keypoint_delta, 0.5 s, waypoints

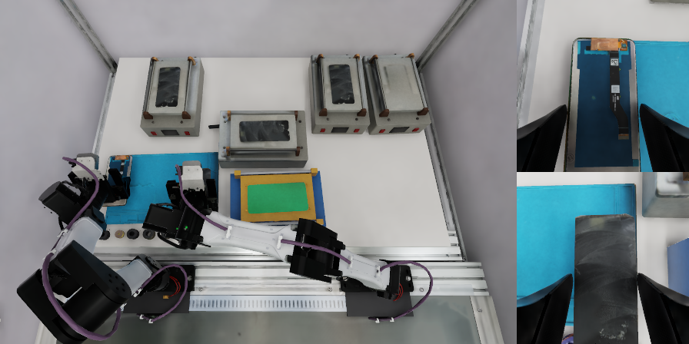R -174 759 214, -7 56 83, 100 4 5, 68. L -438 790 258, -4 51 86, 100 -2 6, 75. Camera 844, 0 94 34, 100 0 0

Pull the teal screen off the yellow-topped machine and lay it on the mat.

R506534504519508500508497497 L499508497488497500519495505
